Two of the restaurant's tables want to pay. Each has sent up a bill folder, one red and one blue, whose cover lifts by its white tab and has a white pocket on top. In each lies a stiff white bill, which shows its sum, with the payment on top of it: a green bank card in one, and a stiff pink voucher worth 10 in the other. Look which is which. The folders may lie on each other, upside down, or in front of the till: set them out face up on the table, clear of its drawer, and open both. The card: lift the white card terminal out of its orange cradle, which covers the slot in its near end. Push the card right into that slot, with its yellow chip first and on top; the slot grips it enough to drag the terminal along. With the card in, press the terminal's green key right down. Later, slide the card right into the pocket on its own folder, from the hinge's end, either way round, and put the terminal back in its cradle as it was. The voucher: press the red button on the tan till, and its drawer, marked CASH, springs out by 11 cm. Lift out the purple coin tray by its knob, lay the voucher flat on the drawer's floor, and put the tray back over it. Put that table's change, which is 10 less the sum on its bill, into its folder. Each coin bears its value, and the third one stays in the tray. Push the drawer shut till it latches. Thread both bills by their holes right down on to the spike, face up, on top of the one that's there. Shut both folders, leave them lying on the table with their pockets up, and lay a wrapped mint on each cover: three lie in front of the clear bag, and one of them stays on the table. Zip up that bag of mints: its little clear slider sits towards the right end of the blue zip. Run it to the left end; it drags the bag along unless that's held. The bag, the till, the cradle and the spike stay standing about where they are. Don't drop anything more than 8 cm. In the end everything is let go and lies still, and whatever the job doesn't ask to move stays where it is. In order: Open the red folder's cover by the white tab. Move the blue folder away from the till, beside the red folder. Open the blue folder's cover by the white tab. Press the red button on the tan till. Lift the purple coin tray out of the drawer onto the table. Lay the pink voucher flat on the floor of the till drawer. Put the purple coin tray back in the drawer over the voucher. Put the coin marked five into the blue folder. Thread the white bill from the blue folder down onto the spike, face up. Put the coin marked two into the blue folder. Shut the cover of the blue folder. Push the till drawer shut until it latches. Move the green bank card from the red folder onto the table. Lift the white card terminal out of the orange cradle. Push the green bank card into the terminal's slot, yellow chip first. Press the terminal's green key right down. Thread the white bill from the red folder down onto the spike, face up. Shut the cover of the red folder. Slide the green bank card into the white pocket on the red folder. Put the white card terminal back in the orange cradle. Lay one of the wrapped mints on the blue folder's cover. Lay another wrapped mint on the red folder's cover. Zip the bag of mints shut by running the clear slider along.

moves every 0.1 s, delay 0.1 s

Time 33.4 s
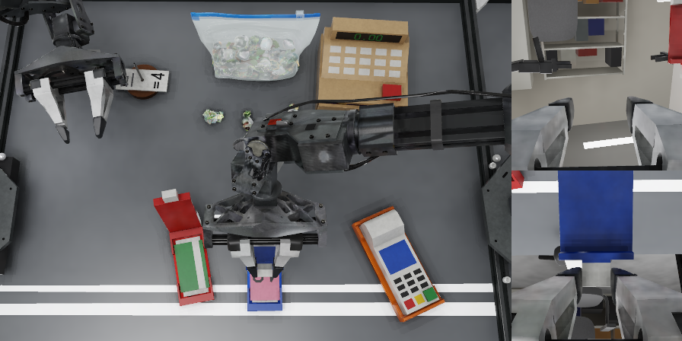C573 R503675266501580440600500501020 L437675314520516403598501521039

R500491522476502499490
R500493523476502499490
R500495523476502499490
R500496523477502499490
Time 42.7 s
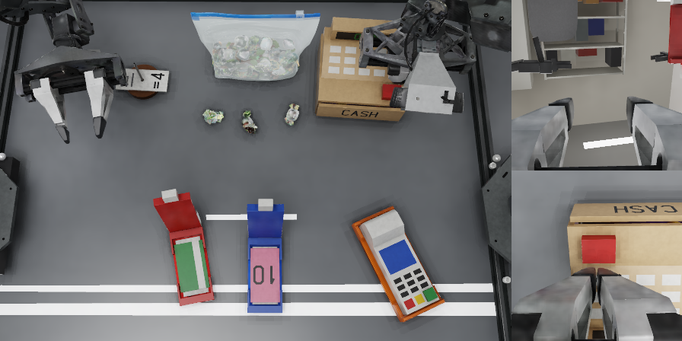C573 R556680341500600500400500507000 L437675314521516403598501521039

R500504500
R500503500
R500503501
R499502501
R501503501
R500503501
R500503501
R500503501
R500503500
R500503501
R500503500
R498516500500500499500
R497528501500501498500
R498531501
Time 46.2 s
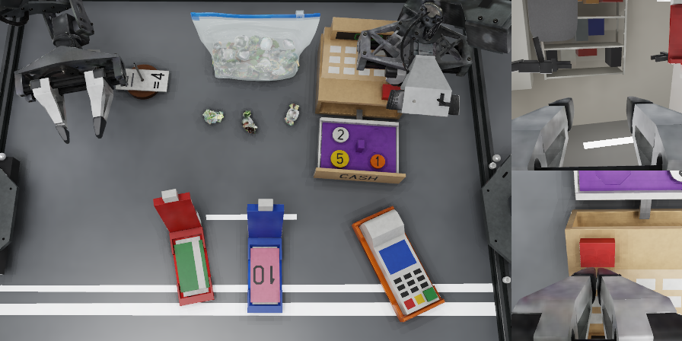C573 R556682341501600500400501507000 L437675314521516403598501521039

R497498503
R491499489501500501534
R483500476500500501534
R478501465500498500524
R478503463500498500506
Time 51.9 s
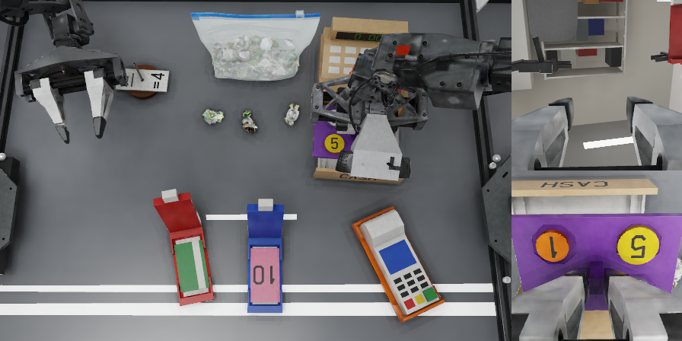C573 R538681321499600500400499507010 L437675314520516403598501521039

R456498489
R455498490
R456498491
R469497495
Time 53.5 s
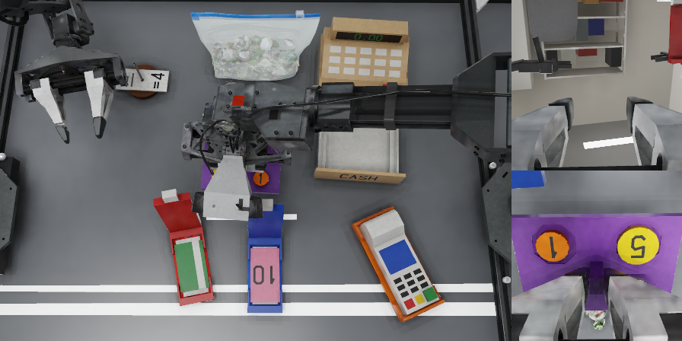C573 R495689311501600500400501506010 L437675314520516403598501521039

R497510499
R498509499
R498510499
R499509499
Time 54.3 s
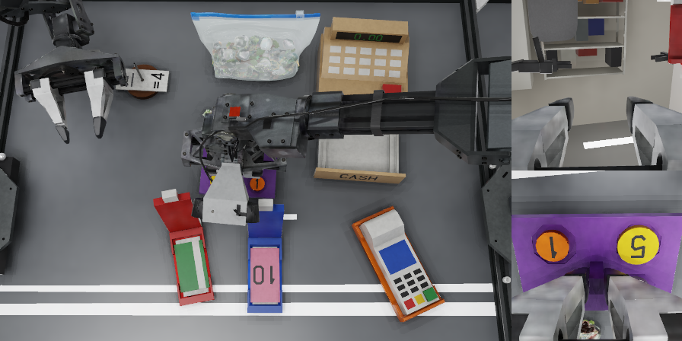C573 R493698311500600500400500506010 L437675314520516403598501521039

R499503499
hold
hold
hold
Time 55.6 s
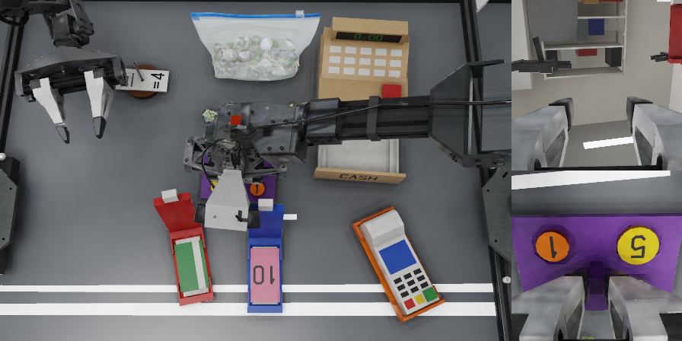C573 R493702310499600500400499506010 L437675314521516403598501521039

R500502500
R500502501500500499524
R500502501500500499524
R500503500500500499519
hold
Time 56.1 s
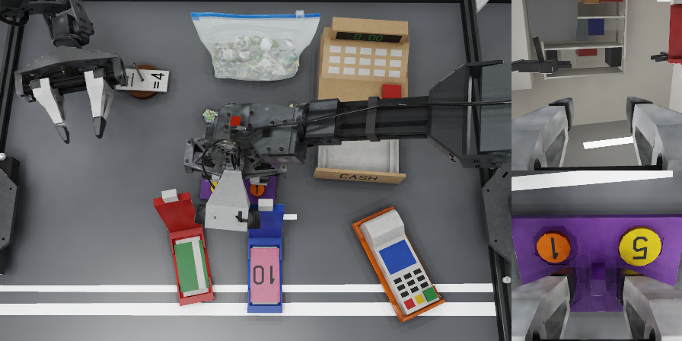C573 R494703310500600500400500506031 L437675314521516403598501521039

R498501500
hold
hold
R496476501500500502500
R493452501501500504500
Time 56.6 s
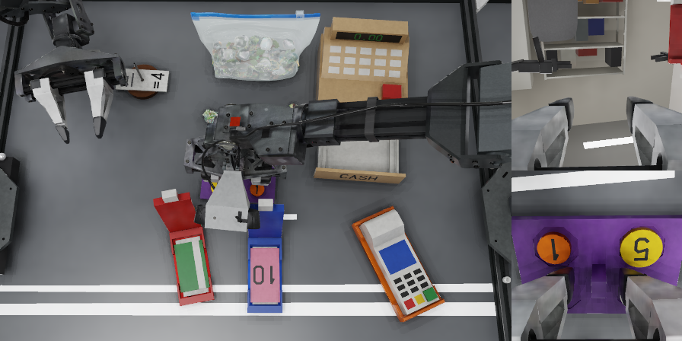C573 R494703309500600500400500506033 L437675314521516403598501521039

R494434499501500505500
R497426496501499505500
R501425492500498503500
R502424491500498502500
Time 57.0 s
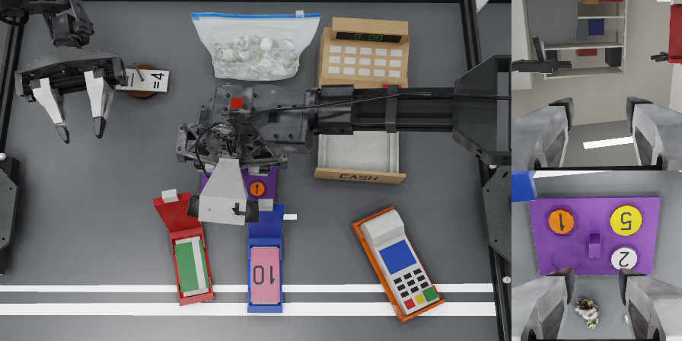C573 R493687309498600500400498506033 L437675314521516403598501521039

R504426484500498502518
R507429479500498502518
R510445469500498502511
R512462464
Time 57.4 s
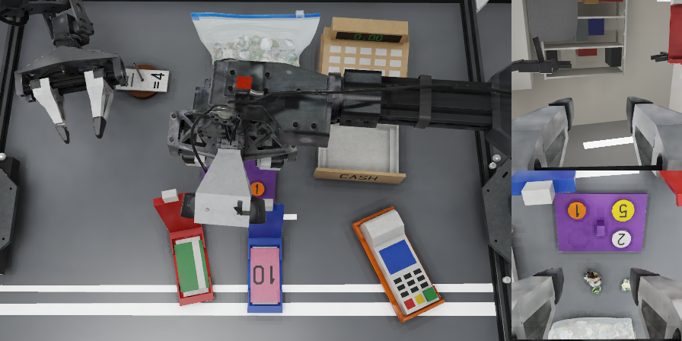C573 R495662303499600500400499505050 L437675314521516403598501521039

R512473463500499501500
R509482475
R510494475
R511499471500499501500
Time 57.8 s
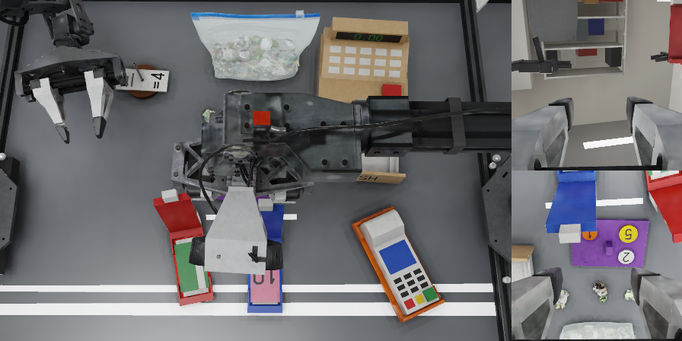C573 R498655291498600500400498503051 L437675314521516403598501521039

R513502465
R510501470
R509510475499498500500
R508519478
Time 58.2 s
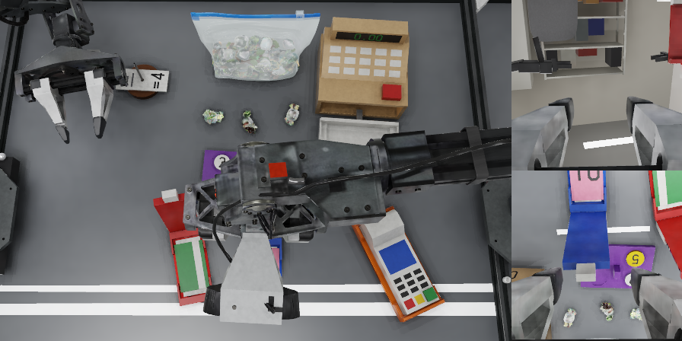C573 R501657280498600500400498501051 L437675314521516403598501521039

R508526477
R506518482
R505522487
R503529494500499500500
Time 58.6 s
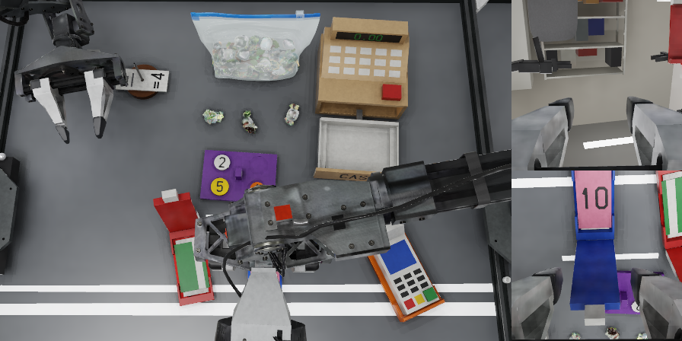C573 R503665273499600500400499501051 L437675314521516403598501521039

R503537495
R503532496500499498500
R504536496
R504538497
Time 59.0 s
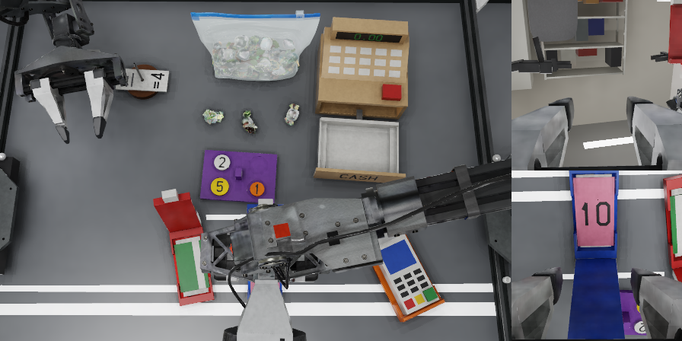C573 R504674271498600500400498500051 L437675314521516403598501521039

R503539496
R504535497
R503523498
R502519500
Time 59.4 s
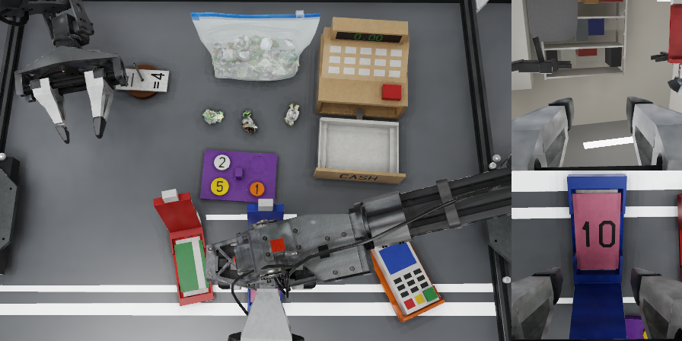C573 R504686269499600500400499499051 L437675314521516403598501521039

R502519500
R503519500
R503516501
R503515501
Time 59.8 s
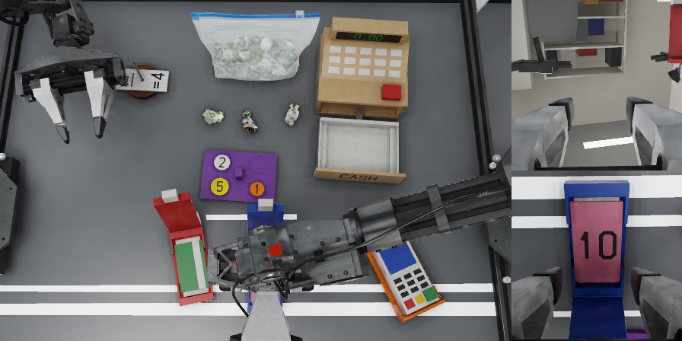C573 R504690269499600500400499499051 L437675314521516403598501521039

R503513501
R503513502
R503512501
R503512501
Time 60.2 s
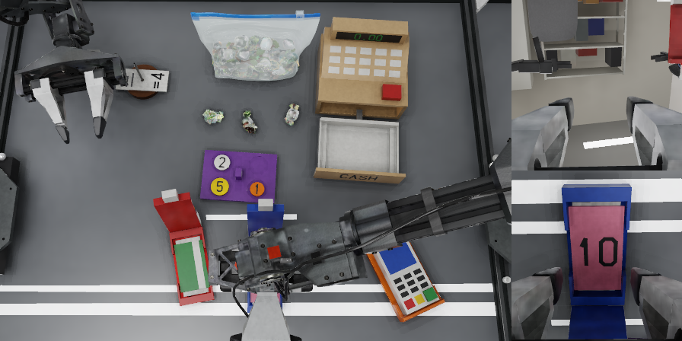C573 R504694269499600500400499499051 L437675314521516403598501521039

R503509501
R503506500
R503505501
R503504501
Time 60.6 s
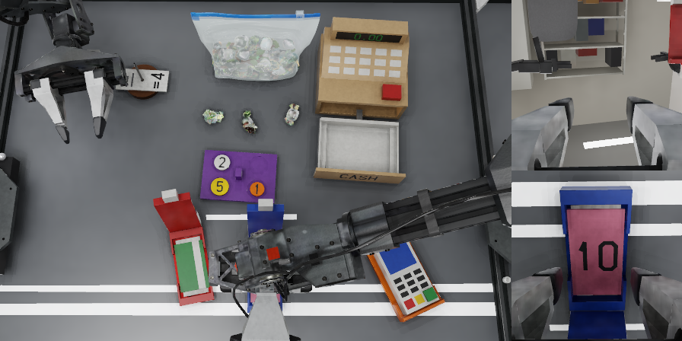C573 R504696269499600500400499499051 L437675314521516403598501521039

R503504501
R503504501
R503504501
R503504501
R502503502
R501502501
hold
R502502501
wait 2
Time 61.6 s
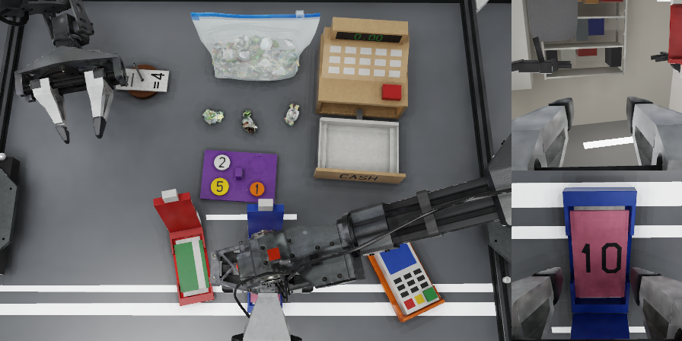C573 R505697269500600500400500499051 L437675314521516403598501521039

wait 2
R499507504
R498512506
R497511506
R497510507
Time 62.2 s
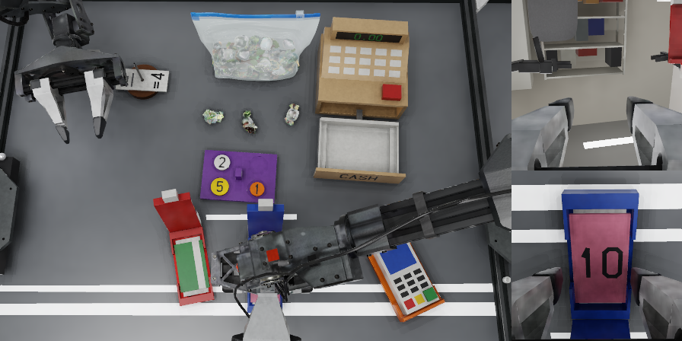C573 R505699269500600500400500499051 L437675314520516403598501521039

R498510505
R498509505
R499508503
R500508503
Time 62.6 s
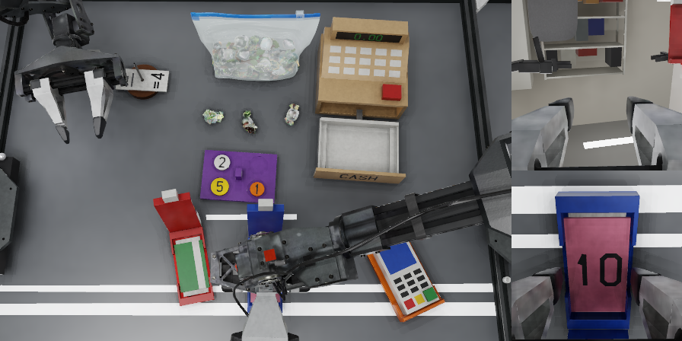C573 R504702269500600500400500499051 L437675314520516403598501521039

R500508501
R500507502
R499505502
R501503502
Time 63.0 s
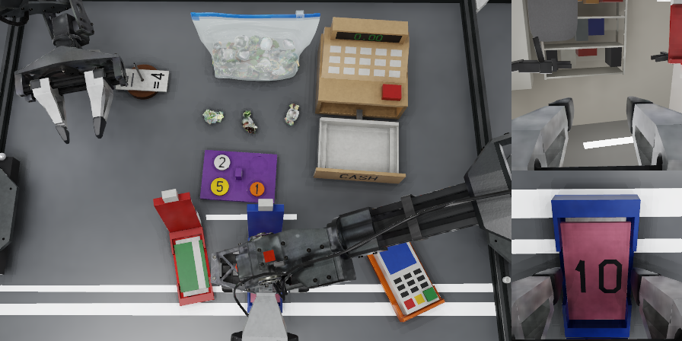C573 R504704269499600500400499499051 L437675314520516403598501521039

R501503501
R500503500
R501503502
R500503501
R500503501500500500460
R500503501500500500460
R500503501500500500460
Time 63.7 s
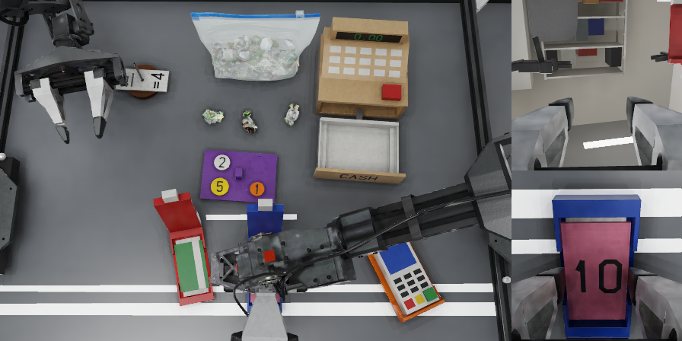C573 R504704269499600499400499499046 L437675314520516403598501521039

R501504502500500499460
R501504502500500500460
R500503501
R500503501
R500503501
R500503502
R501503502
R501503501
R500503501
R501504502
R501503502
R500503501
R500503501
R500504501
R500503501
R496491502500500502490
R492480504500501503490
R494476501499500503490
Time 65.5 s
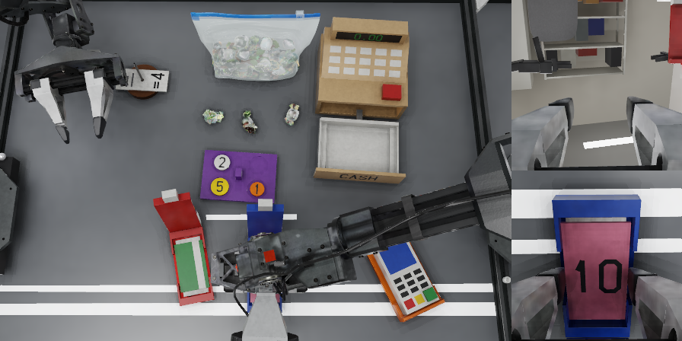C573 R504704269499600499400499499046 L437675314520516403598501521039

R493473499500499504490
R494461499500501504490
R494449499499503503490
R495435502499511503490
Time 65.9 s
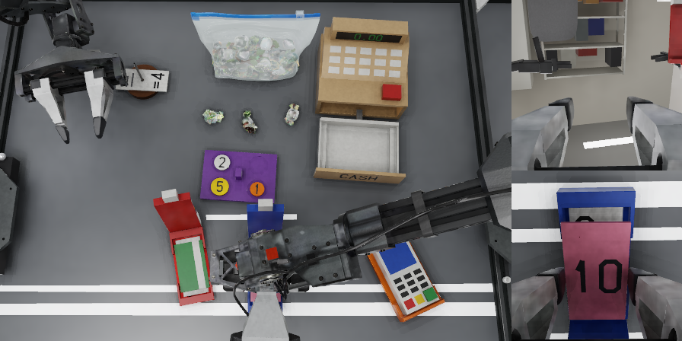C573 R504697269499600500400499500046 L437675314520516403598501521039

R495427504499518503490
R496424504499520503490
R497423504499521503490
R500428509499521503490
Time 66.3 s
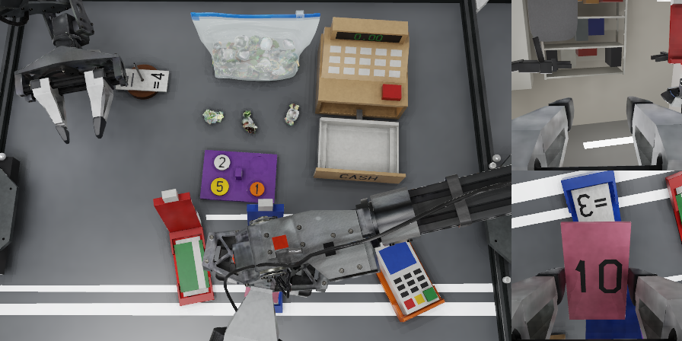C573 R504676269499600500402499521046 L437675314520516403598501521039

R504432513499521503490
R511444522500522502490
R517455528500522501490
R521468534500520501490
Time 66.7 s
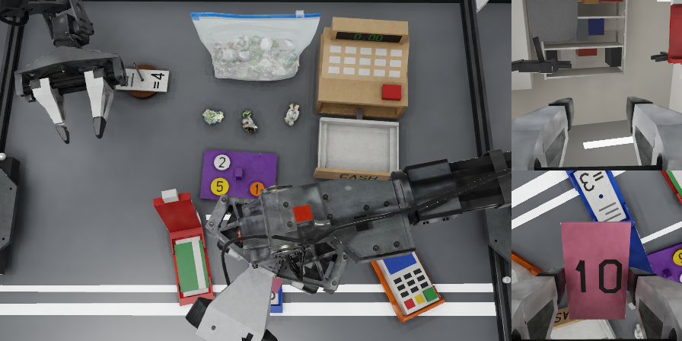C573 R508657272499600500411499546046 L437675314520516403598501521039

R523477537500518502490
R521486534500515501490
R521491534500514501490
R523495535500514501490
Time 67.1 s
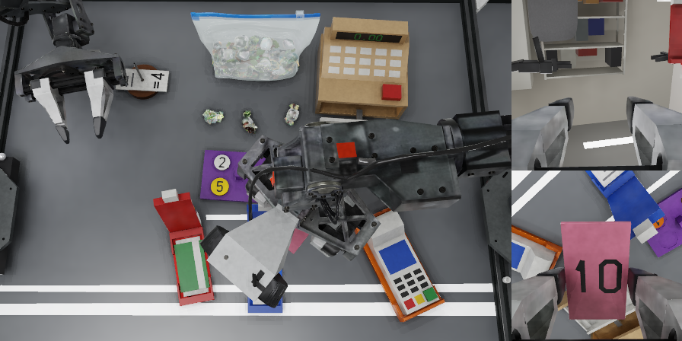C573 R514651282499600500422499562046 L437675314520516403598501521039

R524496537500515501490
R516496527501511501490
R516497527501510501490
R519499529501511501490
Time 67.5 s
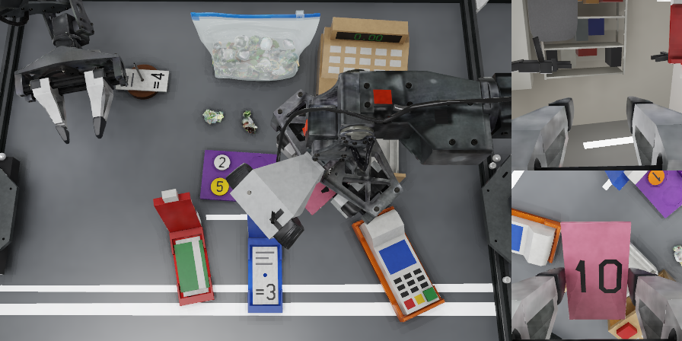C573 R522650293499600500433500574046 L437675314520516403598501521039

R523499535500514501490
R516498529500511501490
R517499528500511501490
R519501529501512501490
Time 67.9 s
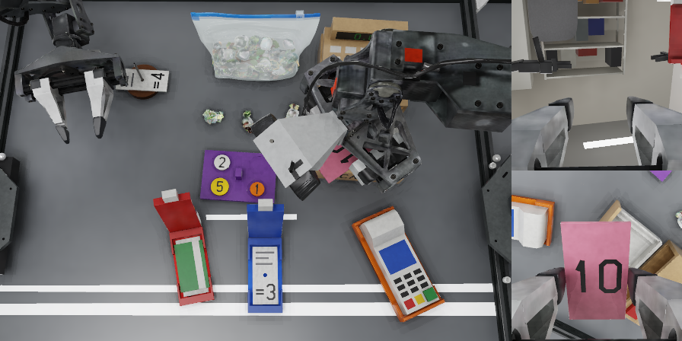C573 R529651303499600500444500583046 L437675314520516403598501521039

R523502533501514501490
R523507537501517501490
R523514536500518500490
R517513527500515500490
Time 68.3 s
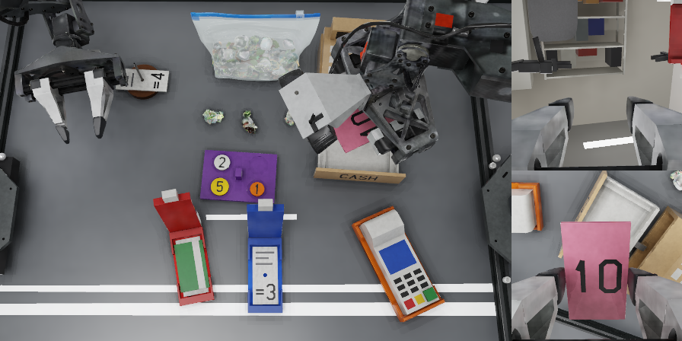C573 R537653313499600500458499591046 L437675314520516403598501521039

R513521521500514499490
R510529517501515499490
R508531515500514499490
R506536512500514499490
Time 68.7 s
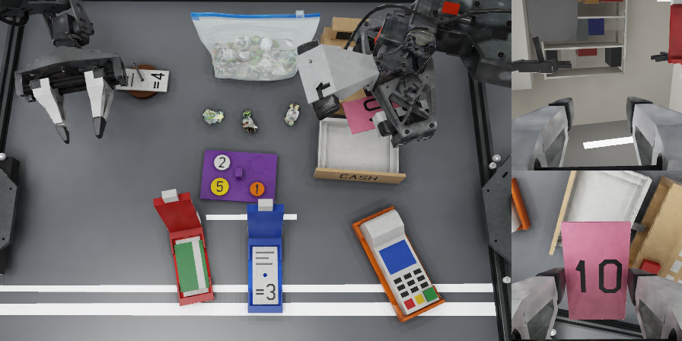C573 R542660319499600500476500597046 L437675314520516403598501521039

R503540507500514499490
R502543505500514499490
R501543504500513500490
R501539504500512499490
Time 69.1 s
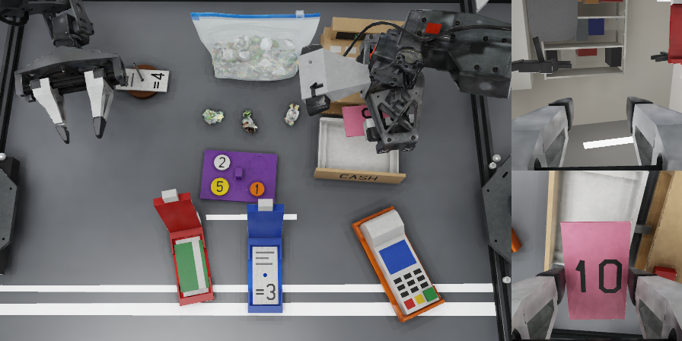C573 R543673321500600500492500600046 L437675314520516403598501521039

R501534504500510499490
R501528503500508499490
R501519503501505500490
R501516502501503500490
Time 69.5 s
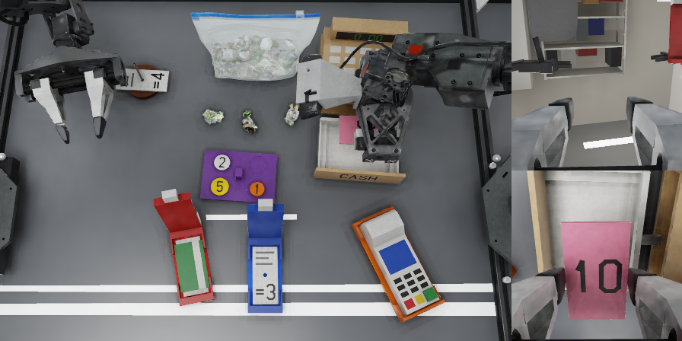C573 R543684321500600500504500600046 L437675314520516403598501521039

R500515502
R500514502
R500513501
R501512501
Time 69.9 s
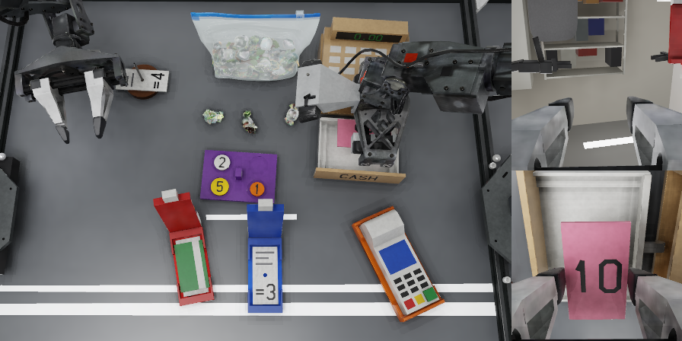C573 R543688321499600501506499600046 L437675314520516403598501521039

R500511501500501499490
R500511501
R500510501
R500507502
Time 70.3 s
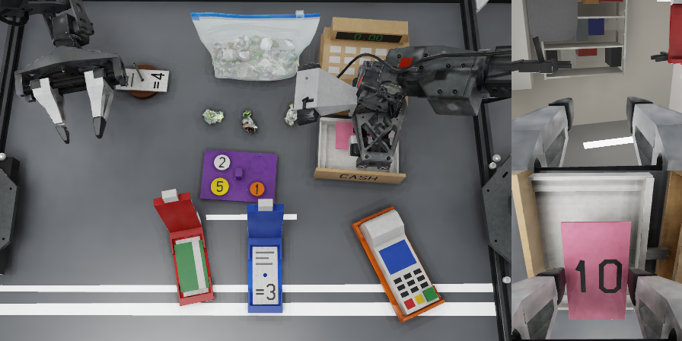C573 R542691321499600501507499600046 L437675314520516403598501521039

R501504501
R501503501
R500503501
R501503501
R501503502
R501502501
R500502501
R500502501
R500502502
R501502501
R501503501
R500502502
R500502501
R501514501
R503526501501500498490
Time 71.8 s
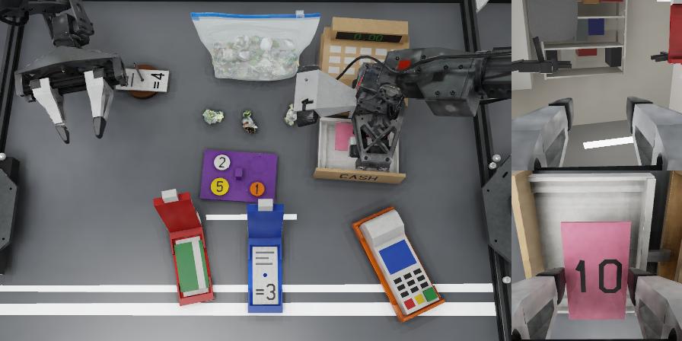C573 R543692321500600501507499600046 L437675314521516403598501521039

R503527501
R503522501
R501517500
R501515501
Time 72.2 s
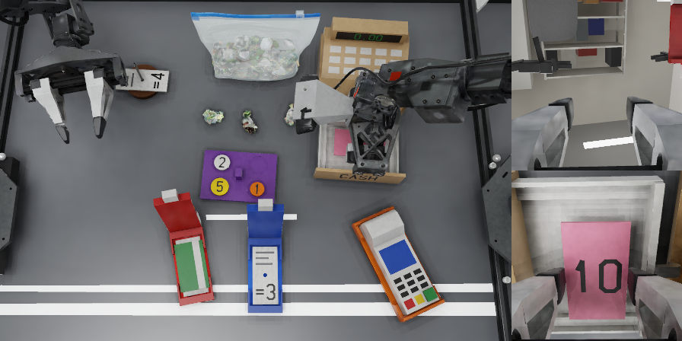C573 R543699321501600501507499600046 L437675314521516403598501521039

R501511500
R502507500
R500503501
R500502501
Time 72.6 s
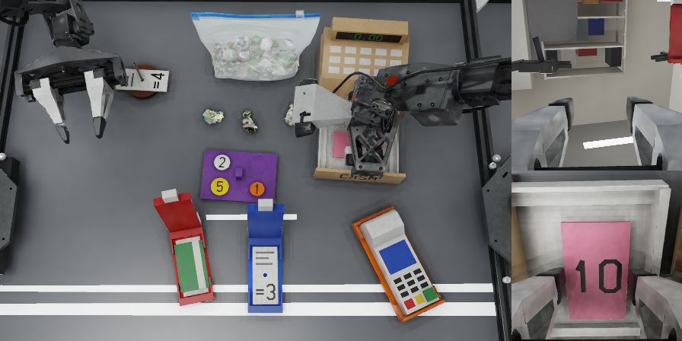C573 R543702321501600501507499600046 L437675314521516403598501521039

R500502501500499500514
R500502501500499500509
R499502501500500500507
R500502502
